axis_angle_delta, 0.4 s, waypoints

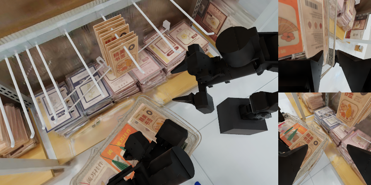R 186 -166 251, 39 66 -65, 86 -52 -1, 86. L 79 -73 182, 36 -63 -69, 28 -63 72, 30. Camera 55 29 680, 35 -19 -92, -50 -87 -1

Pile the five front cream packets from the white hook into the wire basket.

right rotation: 0.56 -0.46 -0.68 0.1; gripper: 8.6
left position: -0.4 0.7 -1.5; rotation: 0.92 0.40 0.01 8.9; gripper: 3.6
